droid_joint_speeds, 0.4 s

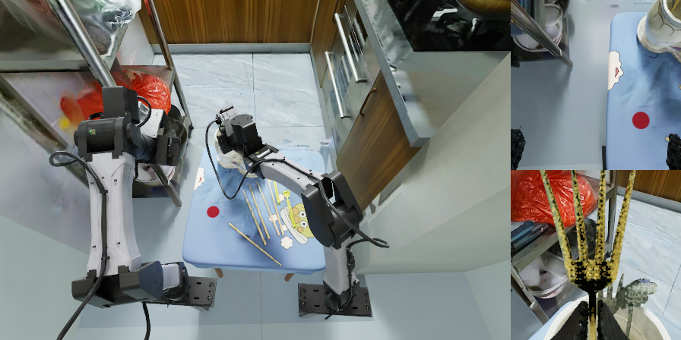R joints 38 116 85 8 1 1, 471 142 182, 73 55 -40, 60 -80 0, 9. L joints 12 77 99 -83 6 11, 280 273 304, 48 0 -87, -2 -100 -1, 94. Camera -102 19 869, 52 1 -85, 5 -100 2

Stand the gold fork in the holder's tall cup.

[0.00, 0.00, -0.01, 0.02, 0.02, 0.00, 0.92, 0.00, 0.00, 0.00, 0.00, 0.00, 0.00, 0.00]
